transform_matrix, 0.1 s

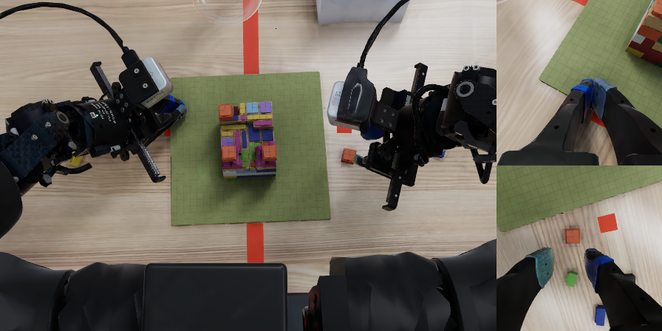R 244 -133 51, 11 39 -91, 96 -29 -1, 25. L 315 86 13, 38 -70 -61, -88 -47 0, 0. Camera -15 -2 849, 29 1 -96, -3 -100 -1
right matrix: 0.273 0.956 0.112 0.244 0.871 -0.295 0.392 -0.133 0.408 -0.009 -0.913 0.051; gripper: 0.025
left matrix: 0.288 -0.880 0.377 0.315 -0.540 -0.475 -0.695 0.086 0.791 -0.004 -0.612 0.013; gripper: 0.000

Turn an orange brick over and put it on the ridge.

right matrix: 0.272 0.959 0.084 0.246 0.914 -0.284 0.290 -0.127 0.302 -0.002 -0.953 0.048; gripper: 0.026
left matrix: 0.287 -0.879 0.380 0.315 -0.533 -0.476 -0.700 0.085 0.796 -0.002 -0.605 0.015
